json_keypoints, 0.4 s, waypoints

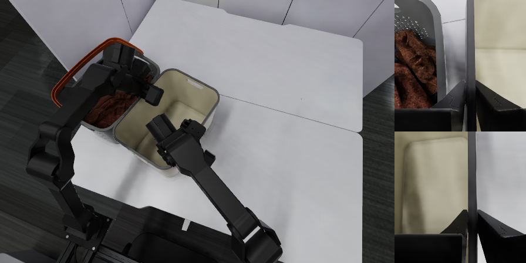R 327 46 197, 47 4 -88, -29 -94 -20, 6. L 495 249 200, 50 -18 -85, -28 -96 4, 6. Camera 96 -51 843, 40 11 -91, 27 -96 0
{"right": {"points": [270.9, 41.1, 303.1, 330.6, 58.7, 199.6, 323.0, 34.0, 194.4]}, "left": {"points": [435.7, 271.0, 301.5, 491.7, 236.9, 200.1, 499.0, 261.5, 199.1]}}

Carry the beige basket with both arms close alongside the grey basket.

{"right": {"points": [268.7, 40.3, 307.3, 333.2, 75.9, 207.1, 314.4, 14.6, 194.5]}, "left": {"points": [433.7, 270.7, 305.8, 483.3, 218.4, 204.4, 501.8, 281.5, 202.3]}}
